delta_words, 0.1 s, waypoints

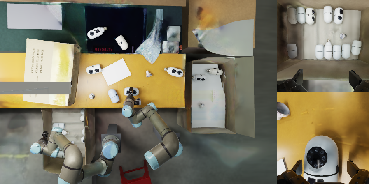R 112 2060 -95, 16 90 40, 0 41 -91, 87. L -595 2147 -487, 0 100 0, 0 0 -100, 88. Camera 2660, 8 100 -4, 100 -8 0

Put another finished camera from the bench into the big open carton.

R right 4 up 70 near 22 tipaway 0 open 1 L right 1 tipaway 0
